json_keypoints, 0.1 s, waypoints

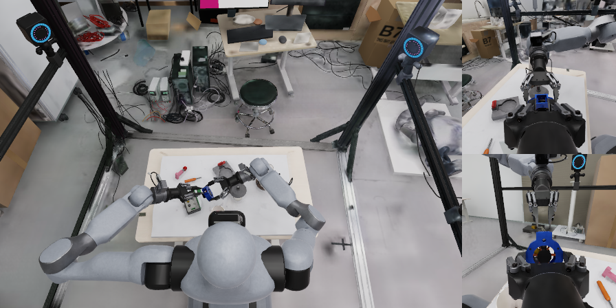R 411 107 195, -34 90 -28, 93 36 1, 76. L 400 134 251, 31 -81 -50, -94 -34 -2, 25. Camera -157 -11 1459, 54 0 -84, -1 -100 0
{"right": {"points": [451.4, -0.9, 229.0, 365.9, 89.7, 194.9, 455.6, 123.8, 195.4]}, "left": {"points": [363.1, 231.1, 310.5, 378.8, 126.0, 250.3, 421.3, 141.6, 251.3]}}

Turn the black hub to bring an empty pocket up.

{"right": {"points": [450.8, -0.7, 229.2, 384.4, 97.4, 195.4, 436.1, 116.9, 196.0]}, "left": {"points": [366.7, 249.4, 294.8, 364.2, 138.4, 238.6, 426.1, 159.2, 233.0]}}
